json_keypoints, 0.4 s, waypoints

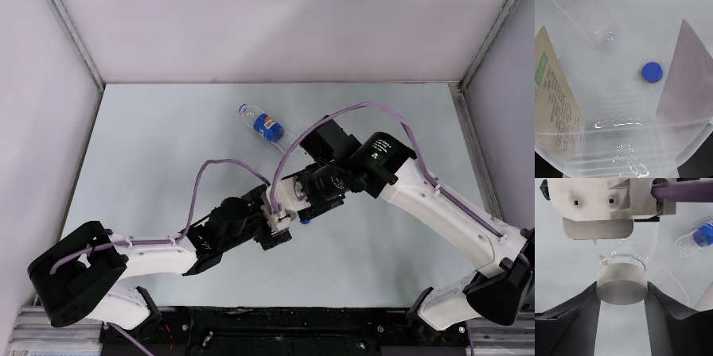R 221 -58 242, 17 43 -88, 83 42 37, 41. L 249 9 108, 57 -74 -34, -81 -44 -39, 79. Camera -175 16 959, 52 2 -86, 1 -100 -2
{"right": {"points": [200.5, -110.1, 348.6, 196.0, -71.1, 231.1, 247.0, -45.4, 253.8]}, "left": {"points": [180.2, 98.0, 149.3, 209.0, -13.1, 88.6, 289.2, 30.8, 127.6]}}

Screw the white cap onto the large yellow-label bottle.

{"right": {"points": [202.5, -108.5, 348.8, 195.3, -52.9, 239.1, 249.8, -58.1, 246.8]}, "left": {"points": [181.1, 96.0, 151.6, 225.8, -8.3, 102.2, 274.2, 18.6, 126.1]}}
